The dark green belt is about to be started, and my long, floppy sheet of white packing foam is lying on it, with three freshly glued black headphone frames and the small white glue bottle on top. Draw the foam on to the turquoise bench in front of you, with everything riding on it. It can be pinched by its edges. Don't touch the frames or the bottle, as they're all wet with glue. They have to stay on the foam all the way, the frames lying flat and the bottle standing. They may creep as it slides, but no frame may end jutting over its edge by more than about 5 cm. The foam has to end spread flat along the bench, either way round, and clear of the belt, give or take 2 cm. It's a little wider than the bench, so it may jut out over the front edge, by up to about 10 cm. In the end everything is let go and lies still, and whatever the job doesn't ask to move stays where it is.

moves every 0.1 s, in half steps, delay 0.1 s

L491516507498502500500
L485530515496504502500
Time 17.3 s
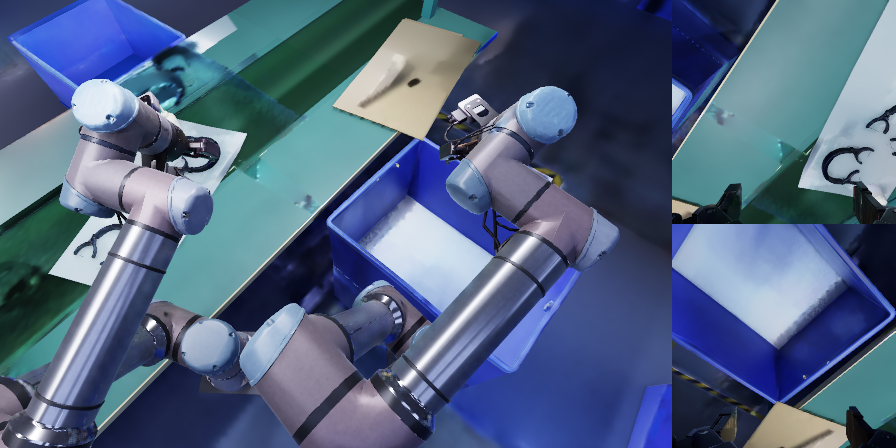C560 R573660383500588548400499502088 L419662387502589545400500504088

L470560528490506501500
L459584539486508503500
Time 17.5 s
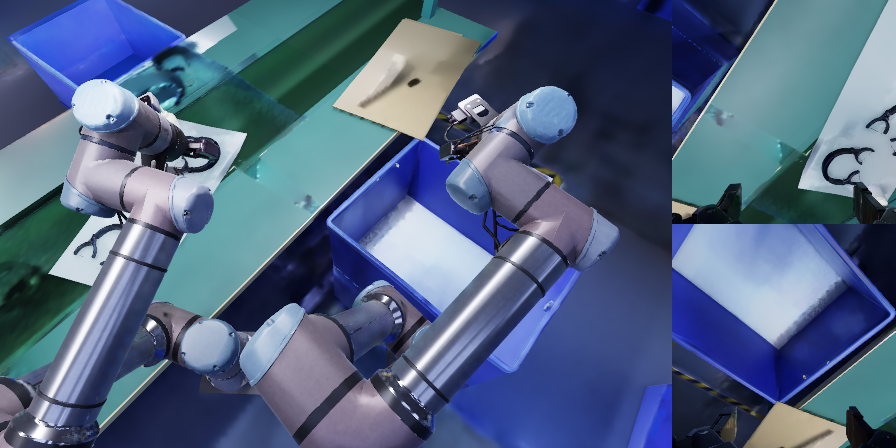C560 R573660383500588548400499502088 L418663387502590545400500504088

L442620556480512505491
L429648567476516504491
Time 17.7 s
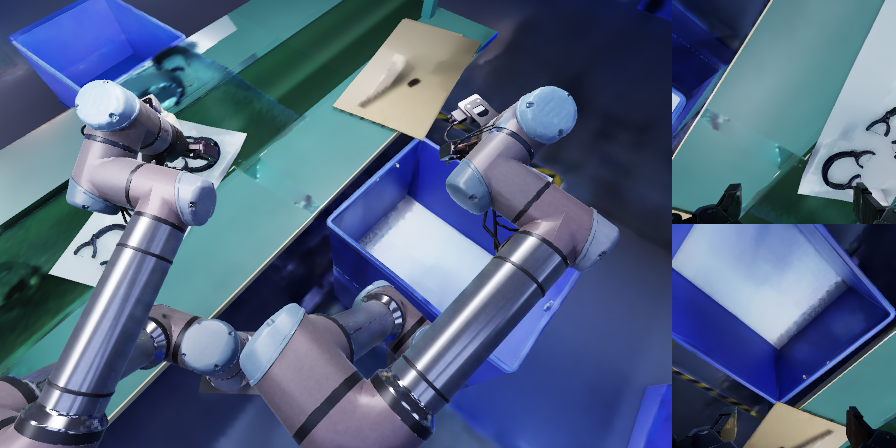C560 R573660383500588548400499502088 L416668389502591542400500506088

L420668576474518504487
L414682580472518504487
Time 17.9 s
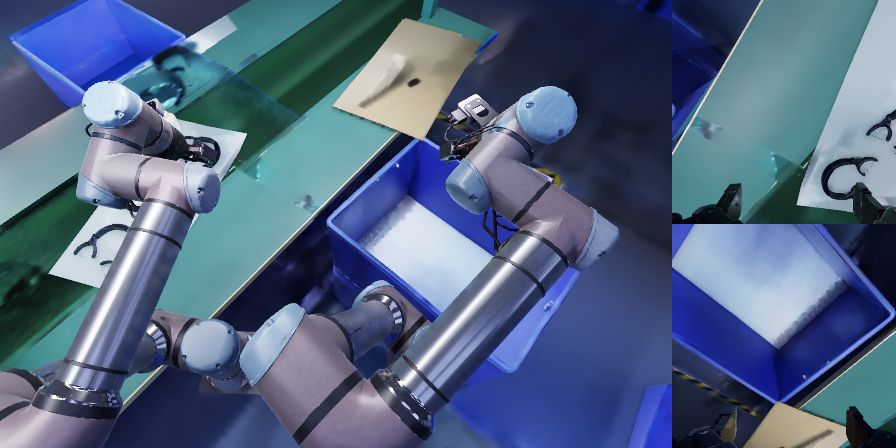C560 R573660383500588548400499502088 L412676393502593537400499509083

L412690580469518506491
L412694580469520506491
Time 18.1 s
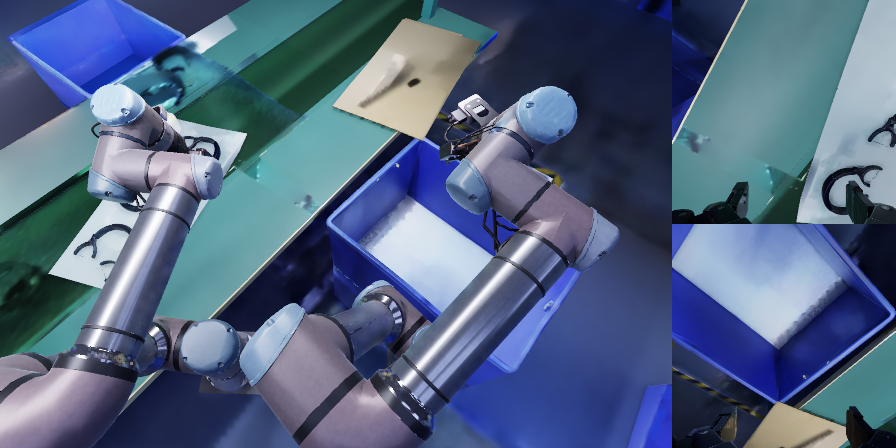C560 R573660383500588548400499502088 L407687398503595532401499513077

L412698576469520506491
L414700574469520506491
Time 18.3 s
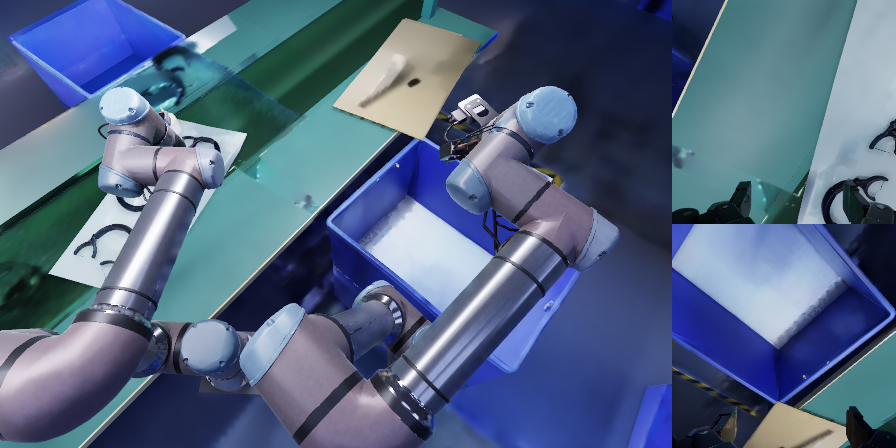C560 R573660383500588548400499502088 L402698403503597525401498517072

L419702572469520506490
L423704571469520506492
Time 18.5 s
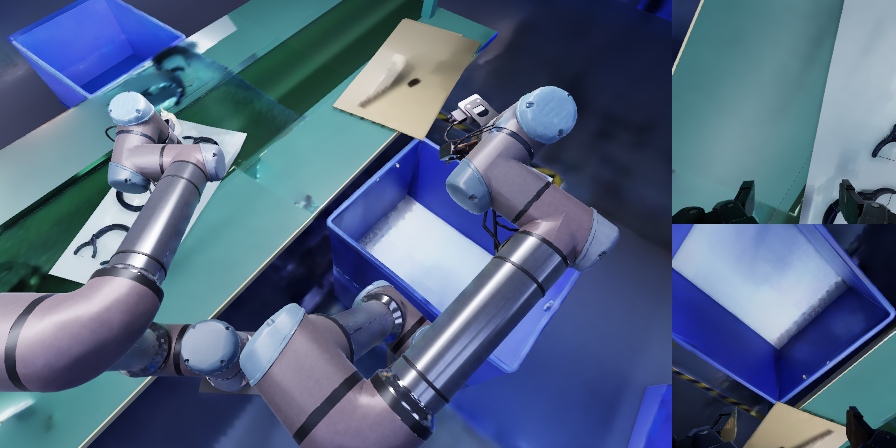C560 R573660383500588548400499502088 L397710408502598519402498521068

L431694561469518506492
L440686554472518504492
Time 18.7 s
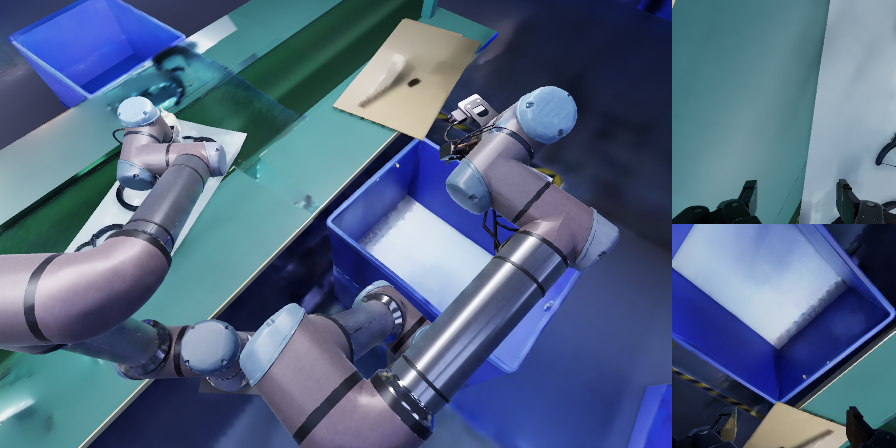C560 R573660383500588548400499502088 L393722412502599512403499525063

L453664541478514504494
L464646531482512503494
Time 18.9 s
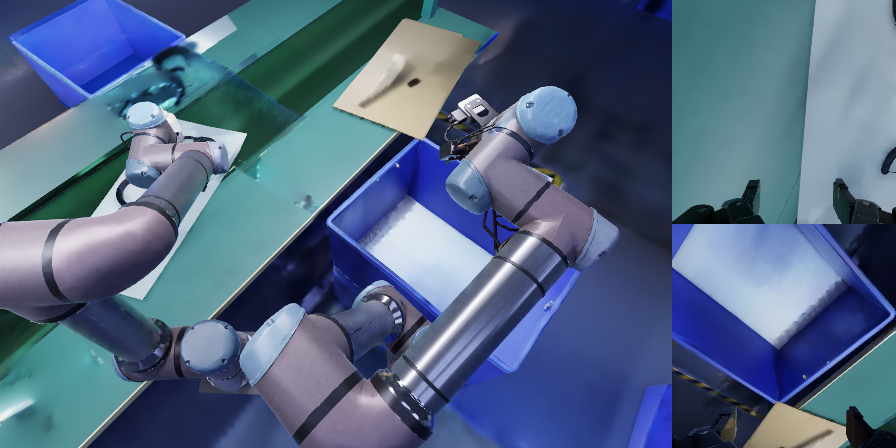C560 R573660383500588548400499502088 L389734416501600506404499529060

L474616520488508503500
L483594513492506501500
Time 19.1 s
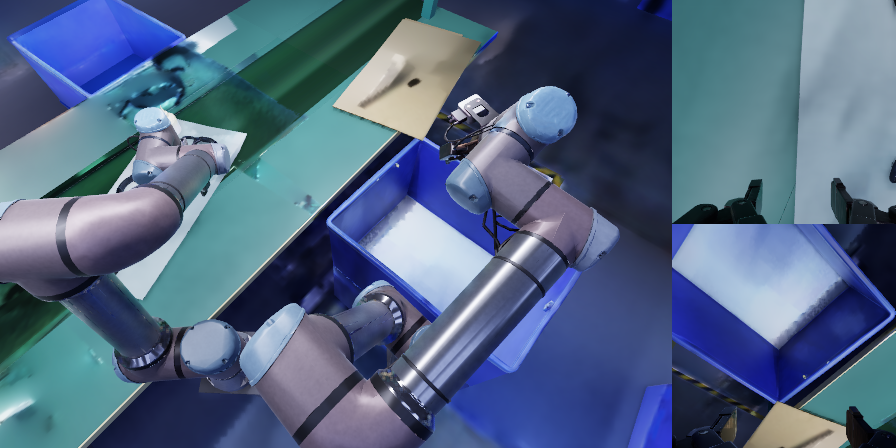C560 R573660383500588548400499502088 L387743418500600502405500532056

L489564509
L494540506
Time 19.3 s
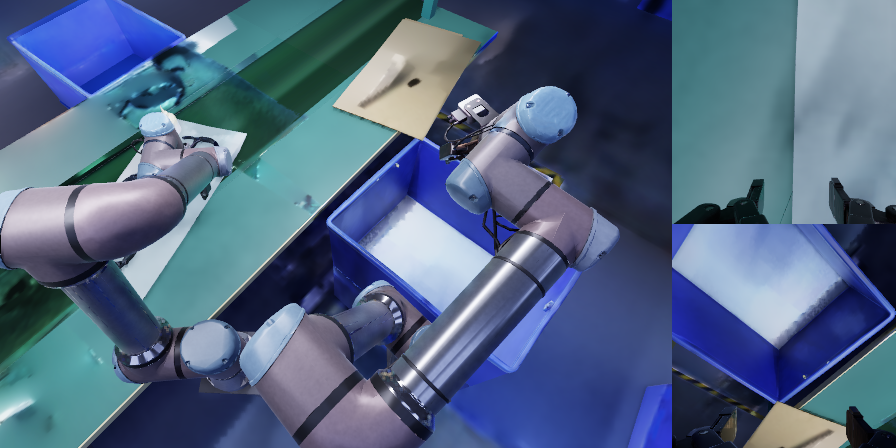C560 R573660383500588548400499502088 L385749419500600500406500533055

L496522502
L498512500
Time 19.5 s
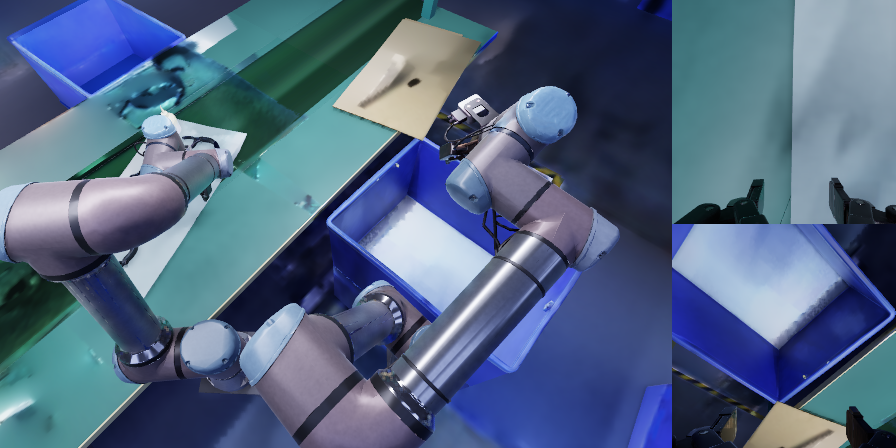C560 R573660383500588548400499502088 L385751419500600500406500533055

L498506500
hold
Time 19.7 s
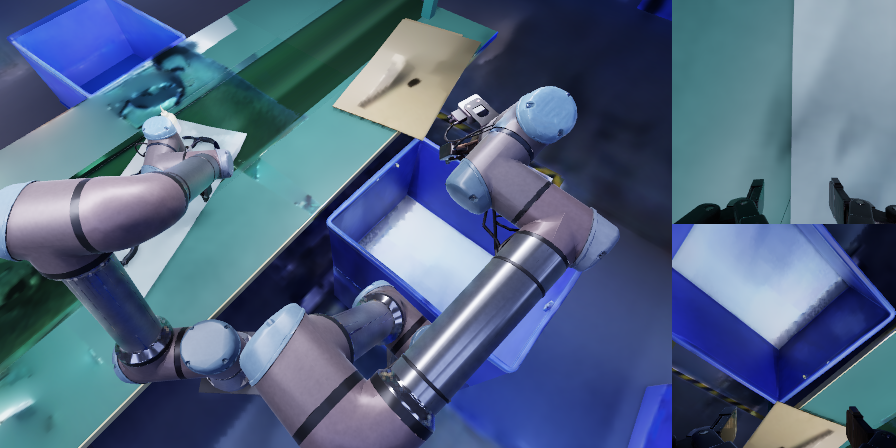C560 R573660383500588548400499502088 L385752419500600499406500534055

hold
hold
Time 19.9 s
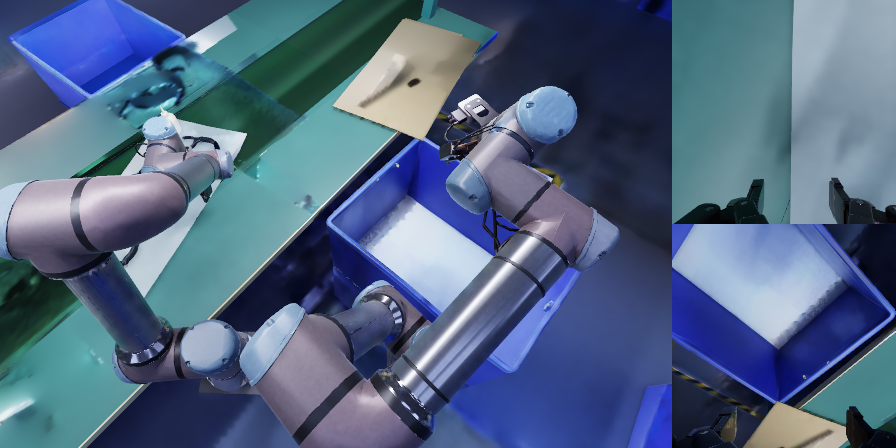C560 R573660383500588548400499502088 L385753419500600499406500534055

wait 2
L500510500
L498522500
L498536500
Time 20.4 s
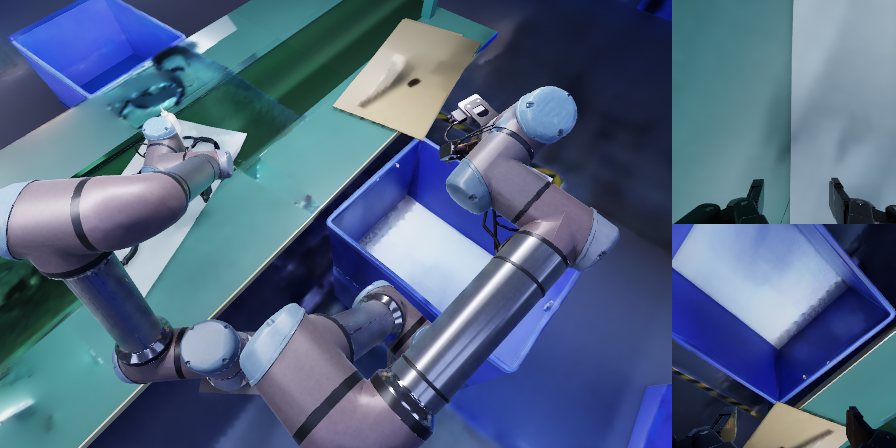C560 R573660383500588548400499502088 L385753419500600499406500534055

L498548500
L500550500
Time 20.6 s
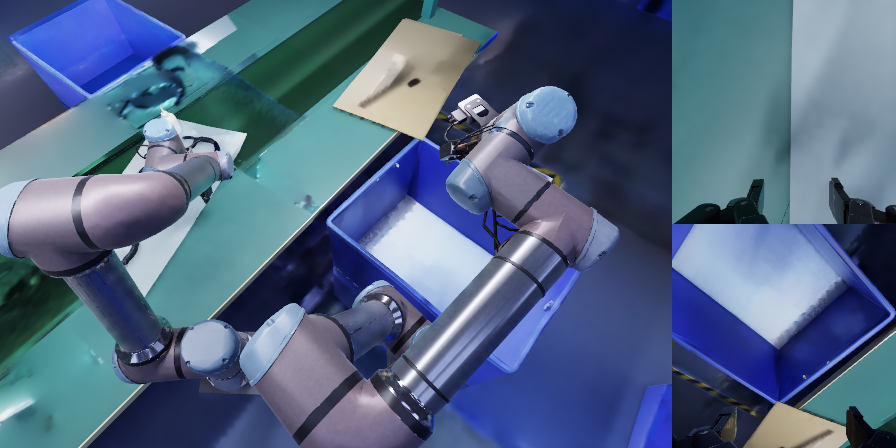C560 R573660383500588548400499502088 L385755419500600499406500534055

L500548500
L500540500
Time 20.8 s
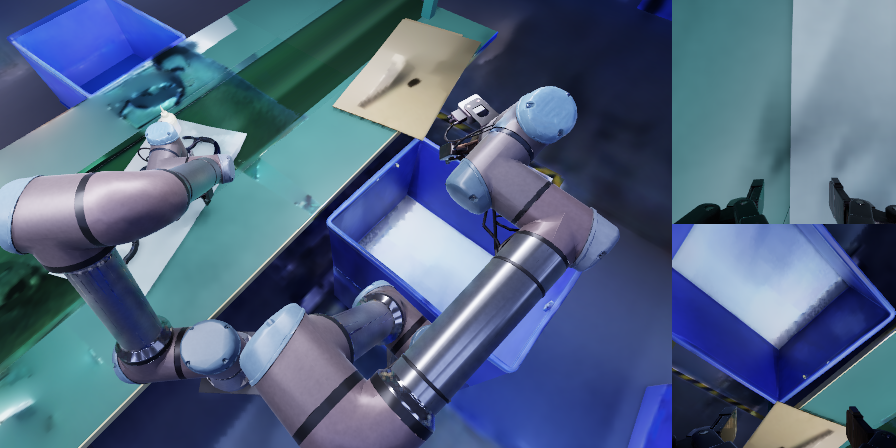C560 R573660383500588548400499502088 L385758419500600499406500534055

L500532500
L500522500500498500460
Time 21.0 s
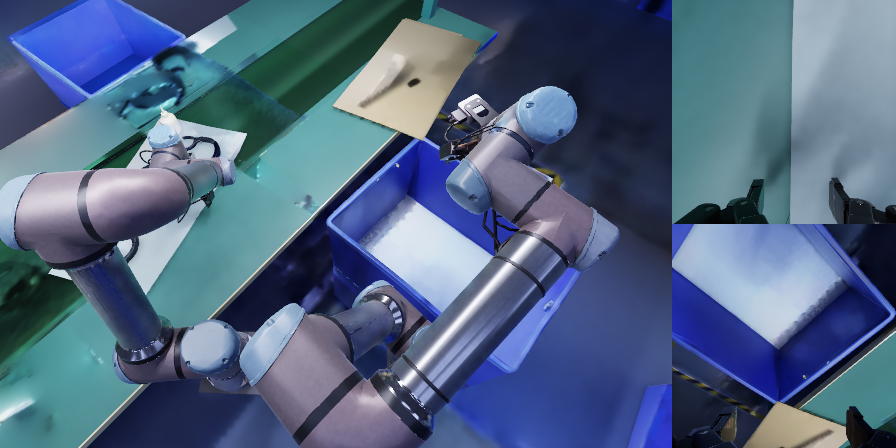C560 R573660383500588548400499502088 L385760419500600499406500534055

L500514500500498500460
L500508500500498500460
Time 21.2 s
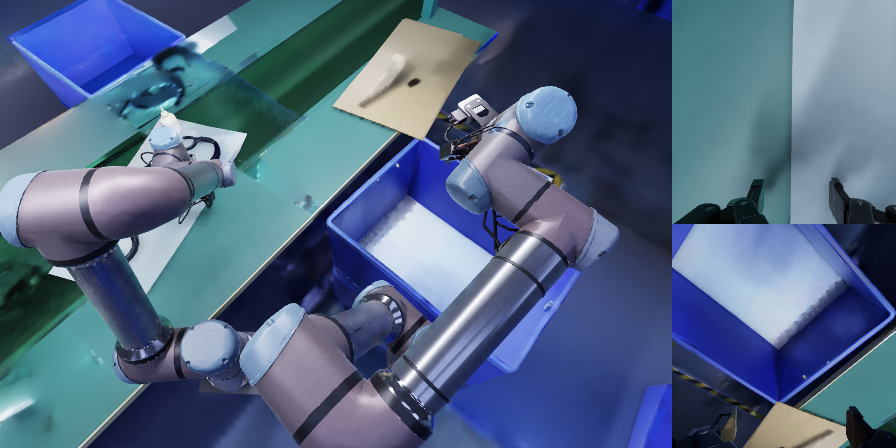C560 R573660383500588548400499502088 L385762419500600499406500534055

L500506500
L500504500500500500460
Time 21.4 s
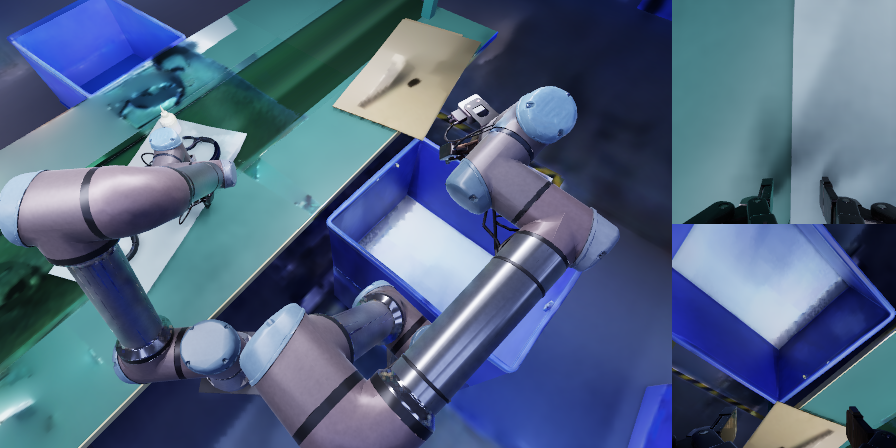C560 R573660383500588548400499502088 L385762419500600499406500533033

L500502500500500500474
L500500500500500500485
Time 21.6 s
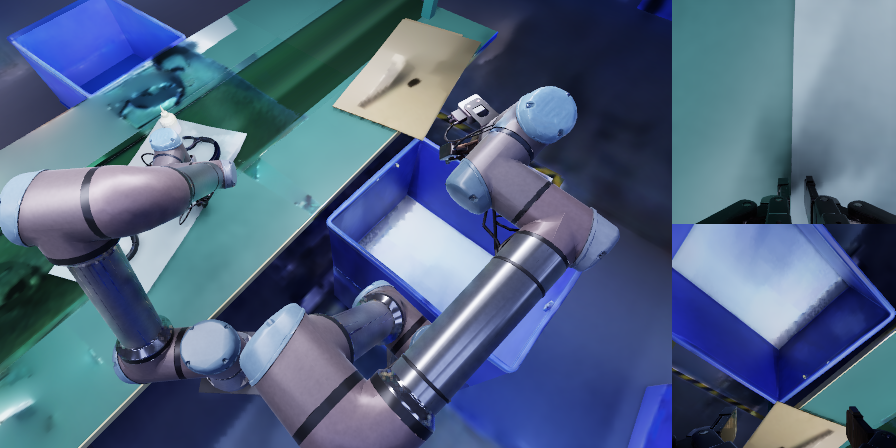C560 R573660383500588548400499502088 L385763419500600499406500533015

L500500500500500500485
L500500500500500500492
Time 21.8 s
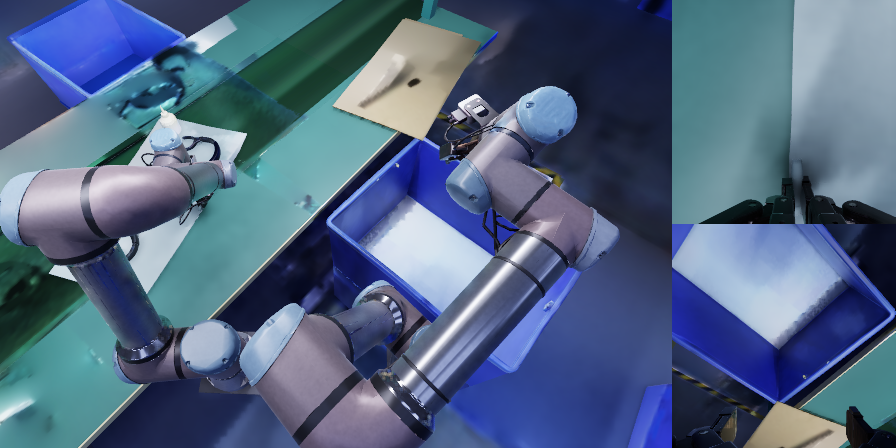C560 R573660383500588548400499502088 L384763419500600499406500533009

L500500500500500500492
L504496496500502500492
L509490493
L515490483
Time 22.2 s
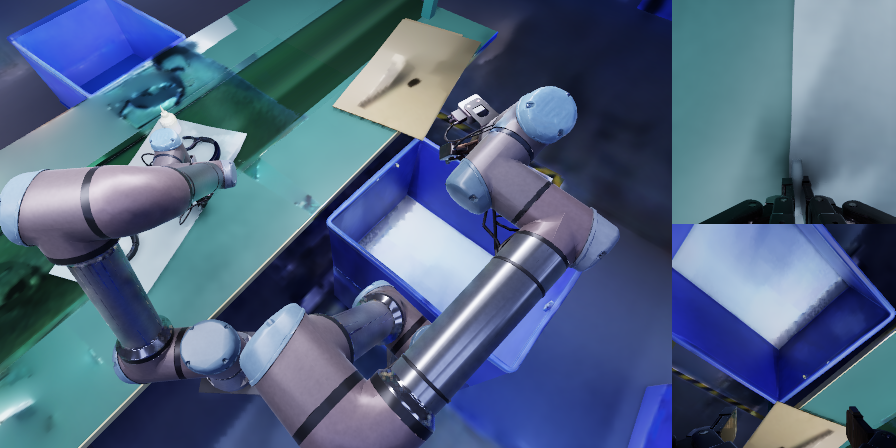C560 R573660383500588548400499502088 L384763419500600499406500533009

L522486478500506500492
L531490466500508500492
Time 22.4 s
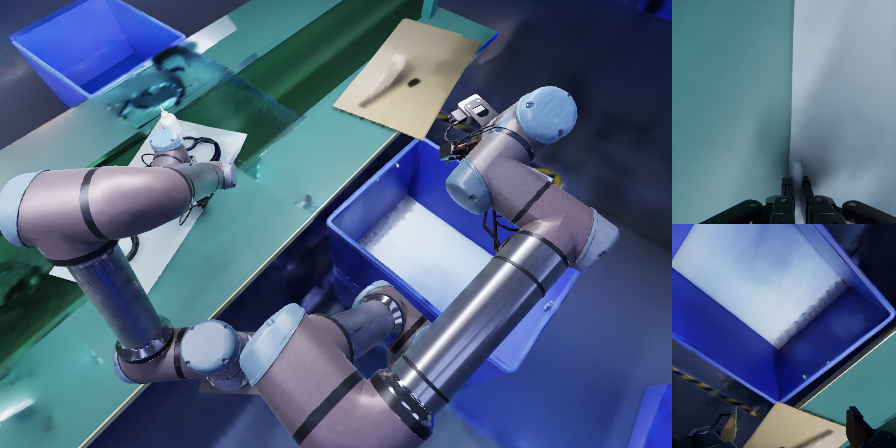C560 R573660383500588548400499502088 L385762418500600499406500533009

L535492460500510500492
L544494449500512500492
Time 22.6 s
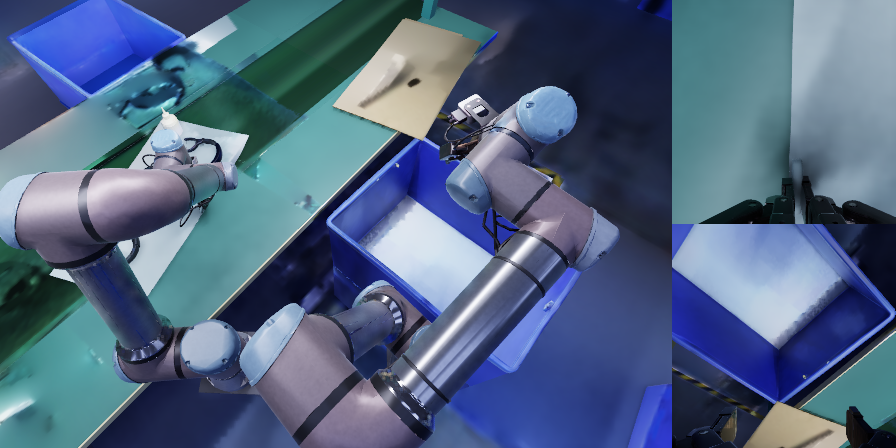C560 R573660383500588548400499502088 L387762416500600499406500534009

L550496443500512500492
L555496436500514500492
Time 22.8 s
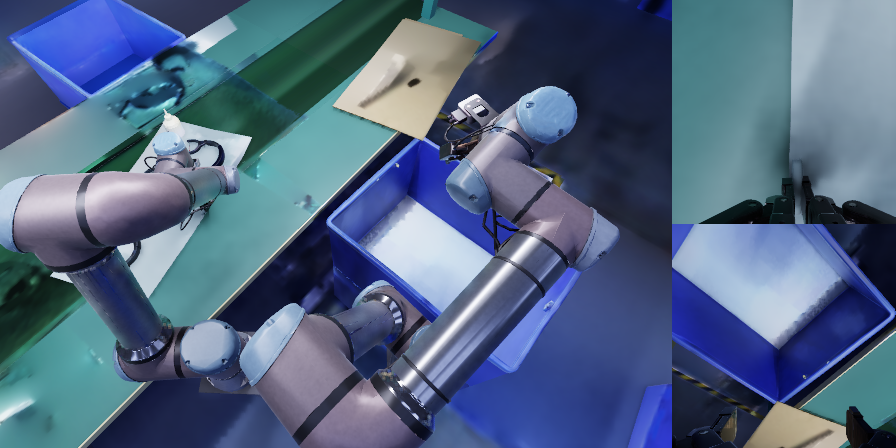C560 R573660383500588548400499502088 L389762413500600499407500536009

L557496434502514500492
L559498430502514500492
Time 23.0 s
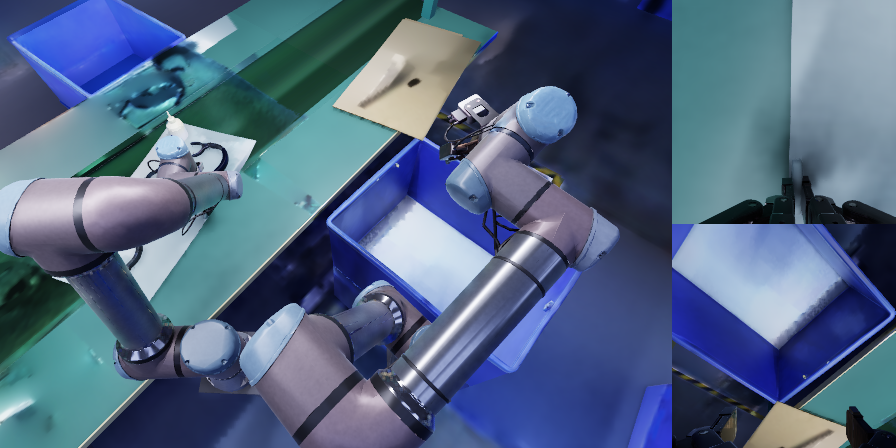C560 R573660383500588548400499502088 L392761410500600499408500539009

L559498430502516500492
L559498430500516500492
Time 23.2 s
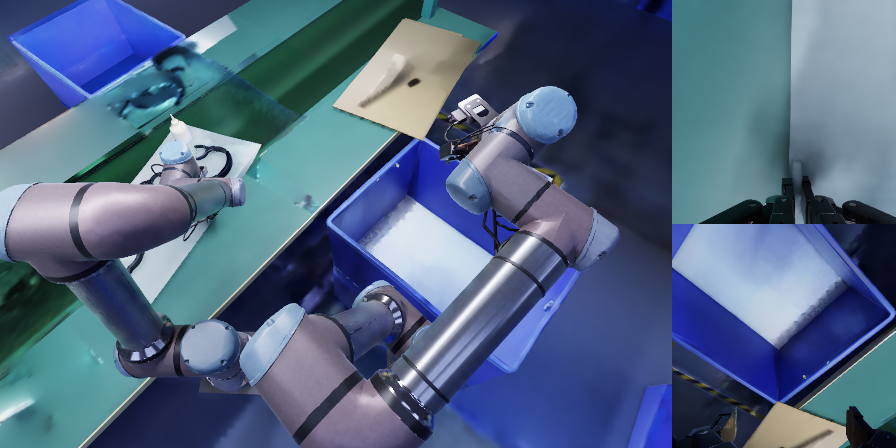C560 R573660383500588548400499502088 L395761406500600499409500542009

L559498430500516500492
L559498430500516500492
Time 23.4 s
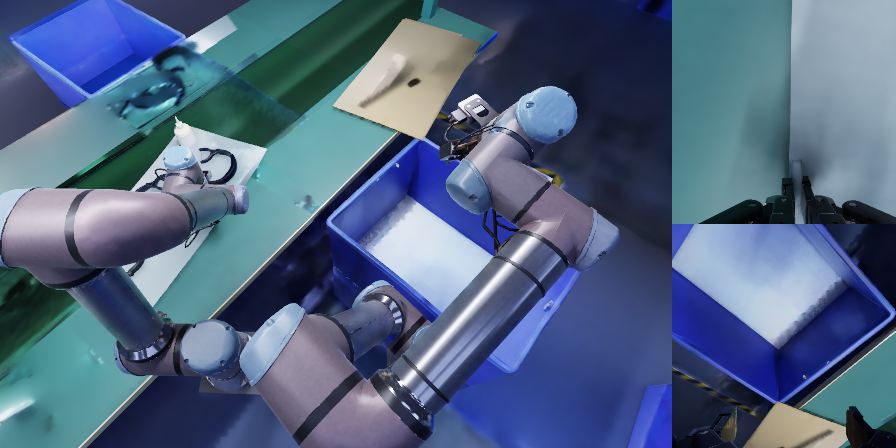C560 R573660383500588548400499502088 L399761401500600499410500544009

L559498430500514500492
L559498430500514500492
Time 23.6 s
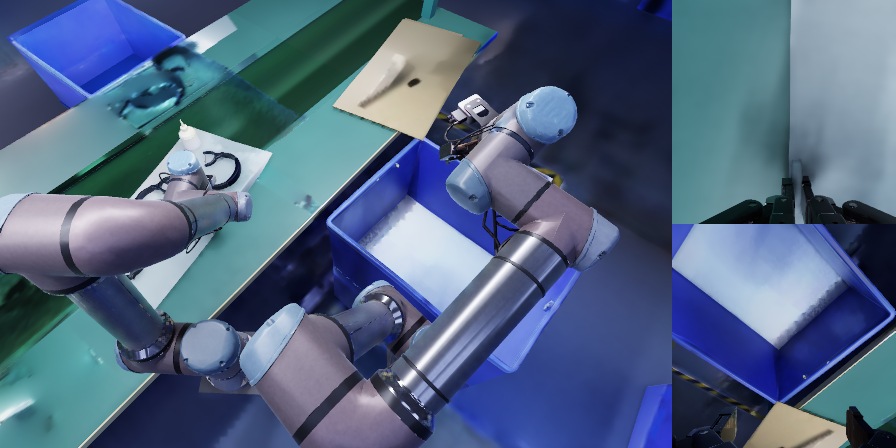C560 R573660383500588548400499502088 L402761397500600499412500547009

L559498430500514500492
L553500438500514500492
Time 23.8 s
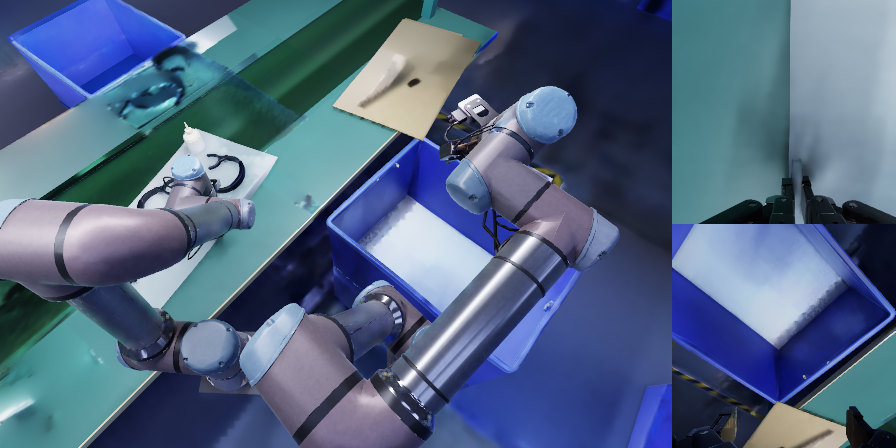C560 R573660383500588548400499502088 L406761393499600499413500550009

L546500447500512500492
L533500462500508500492
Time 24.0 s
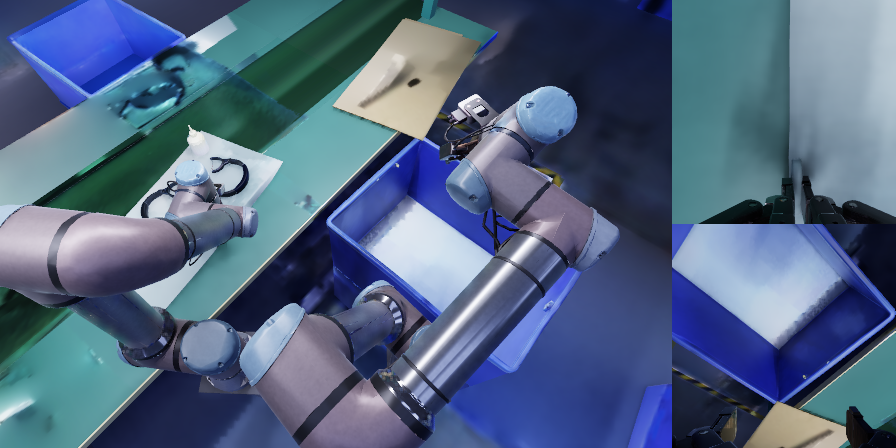C560 R573660383500588548400499502088 L409761389499600499415500552009

L522498478
L513498487
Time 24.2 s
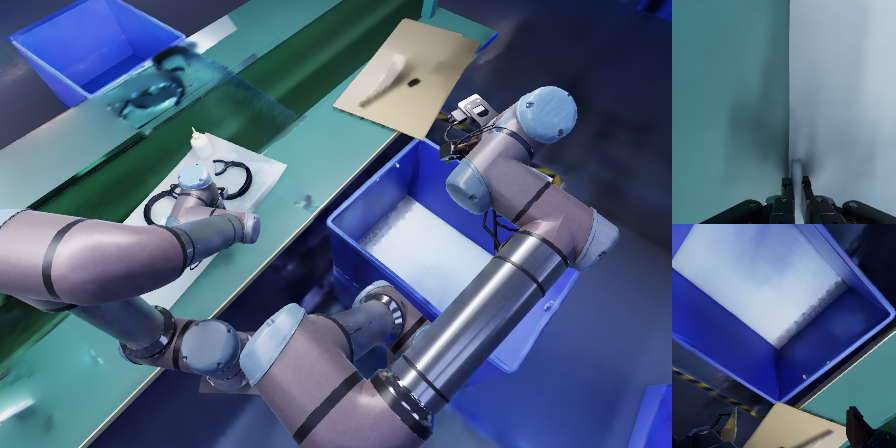C560 R573660383500588548400499502088 L411761386499600499416500554009

L506498494
L504498496
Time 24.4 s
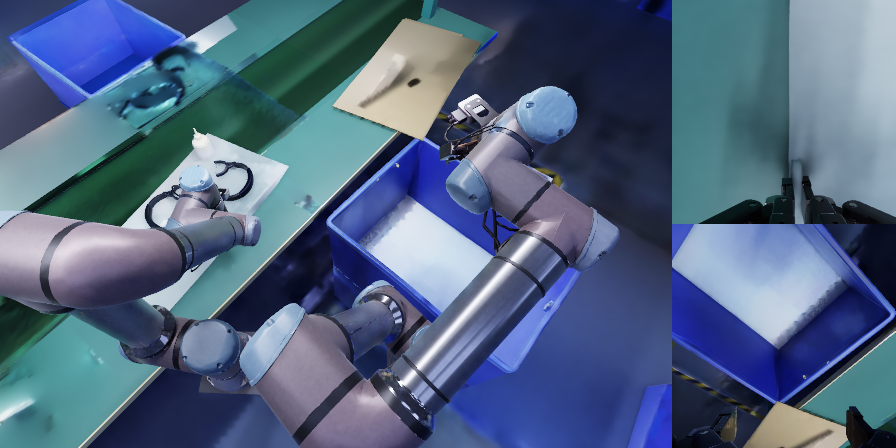C560 R573660383500588548400499502088 L412761385499600499416500554009

hold
hold
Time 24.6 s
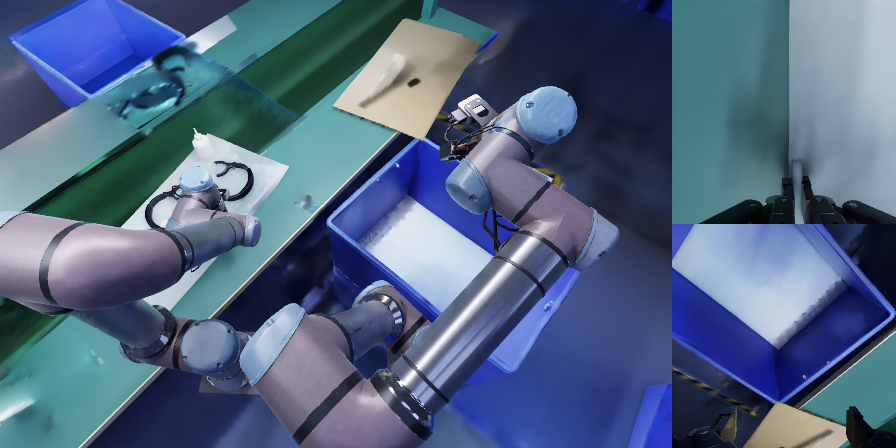C560 R573660383500588548400499502088 L412761385499600499416500554009

hold
hold
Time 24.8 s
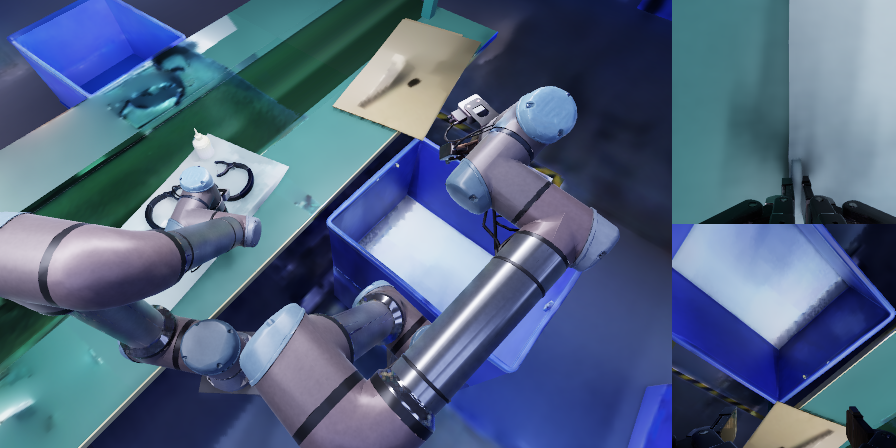C560 R573660383500588548400499502088 L412761385499600499416500554009

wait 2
L504498496
L507496490500502500492
L515496481500504500492
L522496474500506500492
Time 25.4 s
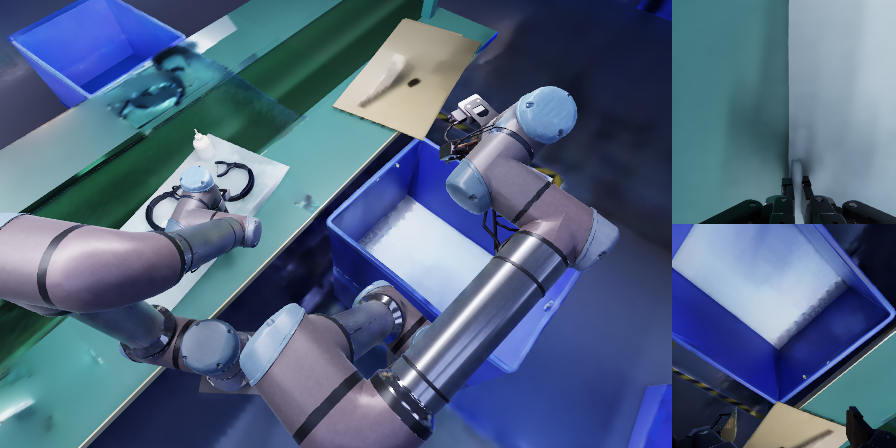C560 R573660383500588548400499502088 L413761385499600499416500555009

L531496462500508498492
L538498453500510498492
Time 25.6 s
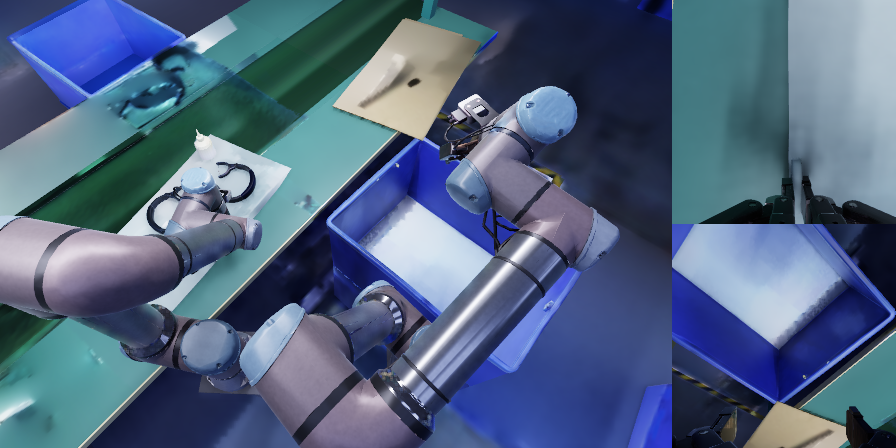C560 R573660383500588548400499502088 L414761383499600499417500556009

L546498441500512498492
L553500432500514500492
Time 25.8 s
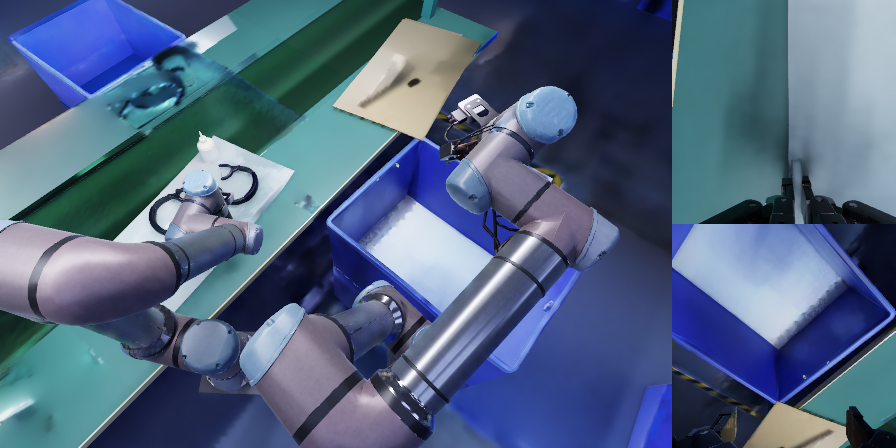C560 R573660383500588548400499502088 L416760380500600499418500557009

L558500424500516500492
L562500420502518500492
